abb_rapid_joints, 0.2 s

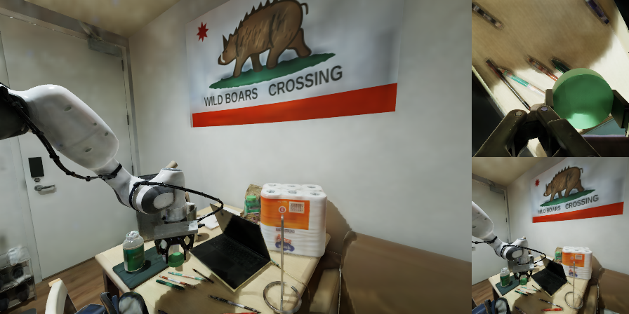R joints -34 24 32 -123 -17 142 -51, 568 -21 134, 0 3 -100, -85 53 2, 60. Camera 233 -629 599, 74 66 -12, 66 -75 -2
MoveAbsJ [-34.5,23.8,31.8,-122.6,-16.7,141.9,-51.2], vmax, fine, tool0;
g_MoveTo 59.6;

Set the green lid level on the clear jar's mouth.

MoveAbsJ [-28.8,14.4,32.9,-127.6,-11.5,139.3,-29.7], vmax, fine, tool0;
g_MoveTo 19.6;
